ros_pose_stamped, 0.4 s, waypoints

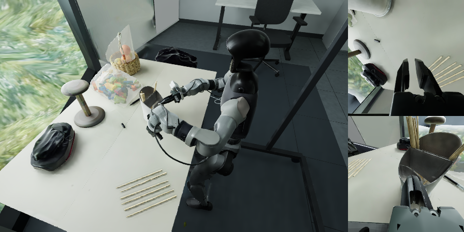R 346 1 118, 76 61 -23, 62 -78 0, 0. L 307 225 143, 32 -18 -93, -84 40 -36, 13. Camera 77 655 757, 21 -66 -72, -95 -30 0
right_pose: {position: {x: 0.3463, y: 0.0010, z: 0.1180}, orientation: {x: -0.741, y: -0.259, z: -0.585, w: 0.204}}
right_gripper: {position: 0.0000}
left_pose: {position: {x: 0.3066, y: 0.2253, z: 0.1435}, orientation: {x: -0.522, y: 0.833, z: -0.162, w: 0.088}}
left_gripper: {position: 0.0130}

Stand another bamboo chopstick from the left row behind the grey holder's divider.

right_pose: {position: {x: 0.3455, y: -0.0009, z: 0.1103}, orientation: {x: -0.750, y: -0.257, z: -0.575, w: 0.201}}
left_pose: {position: {x: 0.2546, y: 0.3056, z: 0.0468}, orientation: {x: -0.367, y: 0.927, z: 0.038, w: 0.072}}
left_gripper: {position: 0.0135}
